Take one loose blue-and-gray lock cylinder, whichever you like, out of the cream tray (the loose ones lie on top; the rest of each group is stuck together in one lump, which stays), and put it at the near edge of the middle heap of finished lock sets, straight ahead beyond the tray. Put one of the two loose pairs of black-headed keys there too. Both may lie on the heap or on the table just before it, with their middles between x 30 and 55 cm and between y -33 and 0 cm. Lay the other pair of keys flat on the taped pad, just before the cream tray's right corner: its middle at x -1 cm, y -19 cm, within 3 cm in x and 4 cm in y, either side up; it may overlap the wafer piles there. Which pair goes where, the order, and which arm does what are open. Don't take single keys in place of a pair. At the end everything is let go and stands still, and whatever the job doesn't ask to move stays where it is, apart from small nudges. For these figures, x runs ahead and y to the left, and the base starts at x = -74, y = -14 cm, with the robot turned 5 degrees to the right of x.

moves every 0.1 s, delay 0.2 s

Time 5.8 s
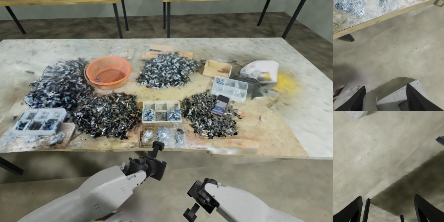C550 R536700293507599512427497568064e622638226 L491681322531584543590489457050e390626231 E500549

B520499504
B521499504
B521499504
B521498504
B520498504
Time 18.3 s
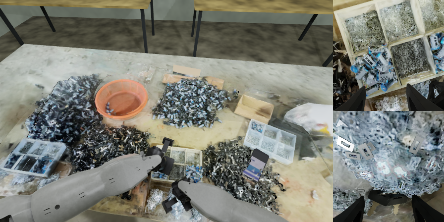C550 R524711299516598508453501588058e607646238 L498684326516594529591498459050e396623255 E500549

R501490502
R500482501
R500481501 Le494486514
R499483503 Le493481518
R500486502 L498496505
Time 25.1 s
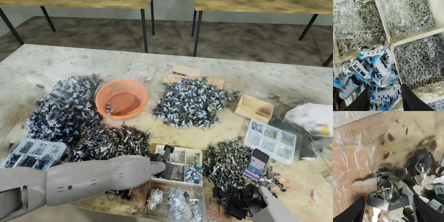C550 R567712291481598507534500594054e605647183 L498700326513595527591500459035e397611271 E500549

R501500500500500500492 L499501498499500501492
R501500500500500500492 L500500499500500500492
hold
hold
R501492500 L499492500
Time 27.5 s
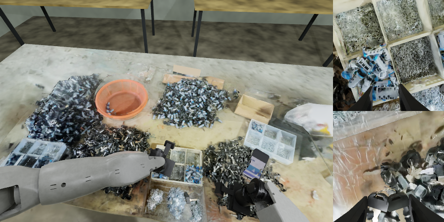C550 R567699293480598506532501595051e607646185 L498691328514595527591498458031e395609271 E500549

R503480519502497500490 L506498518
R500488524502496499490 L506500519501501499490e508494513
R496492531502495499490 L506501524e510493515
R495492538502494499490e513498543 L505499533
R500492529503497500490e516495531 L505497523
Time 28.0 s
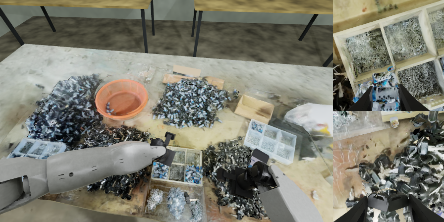C550 R567689304480598509525496597051e611647197 L500691339516595528591497458031e399608276 E500549

R504495530502497498490 L507499521
R500502531501495498490 L506502523
R493504538501493498490 L507503530
R496498530502497499490e506495531 L506501519
R497497530502497499490e508493532 L506499521501501500490
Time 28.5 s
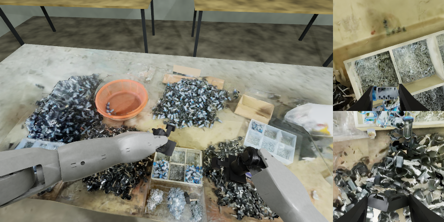C550 R566690318481598508515495599051e614646213 L501692351516594529591498458031e404607281 E500549

R498501532501495499490 L507501524
R498504538501494498490 L506502531
R496498528501497499490e500494529 L506500520
R493497528501497499490e501493530 L507500519501501500490
R495500533501495499490 L506501523e515494513
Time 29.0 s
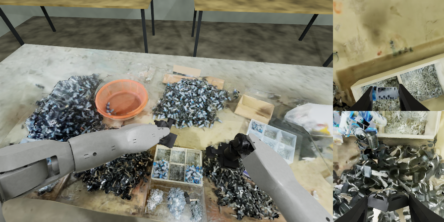C550 R563691334483598509507492599051e614645229 L503693362516594529590498457031e410607286 E500549

R498503540501494498490 L505502530e519494516
R497497530502497500490 L507497523
R493497529502497500490 L507499521501501499490
R492502531501495499490e494491531 L507502523
R491505536500494499490e491488538 L505504530
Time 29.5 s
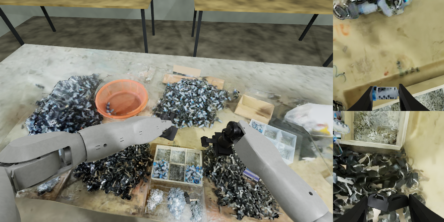C550 R561691347484598509500491600051e611643242 L504694371515594530590499457031e416605291 E500549

R497495530501497500490 L506500521
R499494533502498499490 L507502518500501501490
R494501533501495499490 L507507519
R492506536500494499490 L506510524
R491500526501496500490 L507504516500501501490
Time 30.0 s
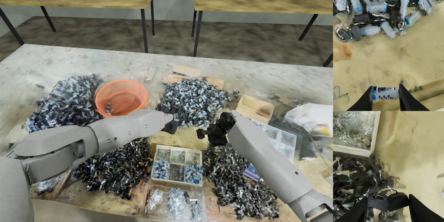C550 R558694361485599508490490599051e606639256 L506696382517594529590498456031e425605296 E500549

R493501528501497499490 L506506512499501501490
R494509530500495498490 L505512512498500501490
R497514533499495497490 L503515515
R492515532499496498490 L506516511499501502490
R492520530499496498490 L507517509
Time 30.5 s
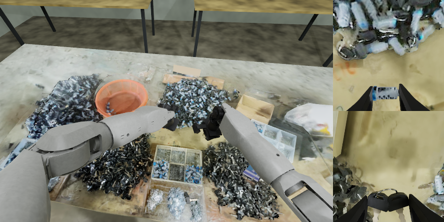C550 R555699374487599506481491598051e597635268 L507701390515595528590499456031e435605299 E500549

R495514518 L505511506e519509498
R497512509 L504508503e513510496
R498515508499499500490 L504511499
R502518504 L499515497
R502511502 L501511498
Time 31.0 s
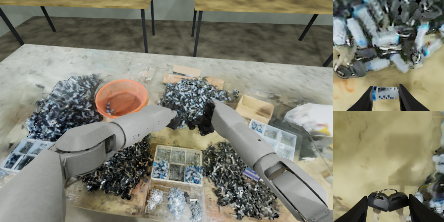C550 R552707384489599505475492597051e586630279 L509706394514595527589500455031e444608299 E500549

R498502503 L505504500
R499499503 L504502501
R500500502501500500514 L503500502500500500520
R501500501501500500514 L502500502500500500520
R501500500500500500511 L502500501500500500514
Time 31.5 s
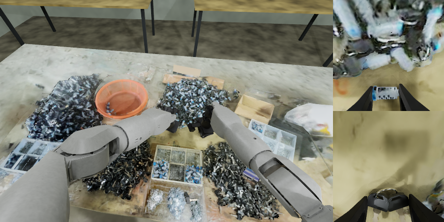C550 R553712385489599504475494597052e583629281 L508711392514596526589500455034e446610298 E500549

L503499501
hold
hold
hold
R500486499 L499485499
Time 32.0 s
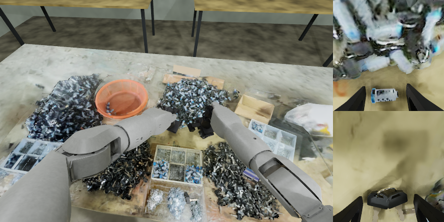C550 R552712385489599504475493596063e583629281 L509711393514596526589499455050e446609299 E500549

R500472499 L500472498
R500461492503501500500 L500461490502500499500
R502460484505501500500 L493458486505499500500
R503468478505501499500 L491468478504499499500
R504480475504501499500 L491476479504500499500
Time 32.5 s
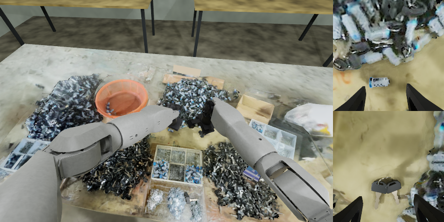C550 R551699384489599507474491596063e588630278 L511699391513595529589502455050e439607299 E500549

R503492484e520503487 L495491484
R502499494e511499496 L497500492
R504499501 L497501499
R503496504
R501496503
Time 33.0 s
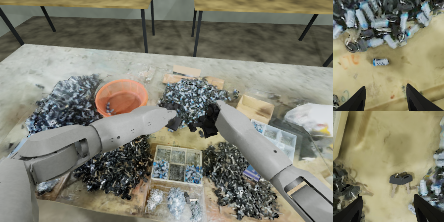C550 R551693375491599510474488596063e599634270 L508690385514593533589503455050e426605295 E500549

R501498502
R501498501
R501498501
hold
hold
hold
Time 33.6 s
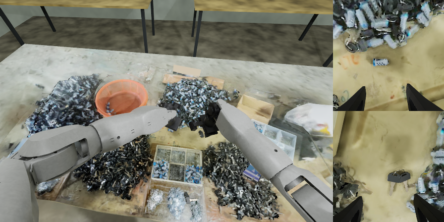C550 R552693376491599511475487596063e599633271 L508690385514593533589503455050e426605295 E500549

hold
hold
hold
hold
hold
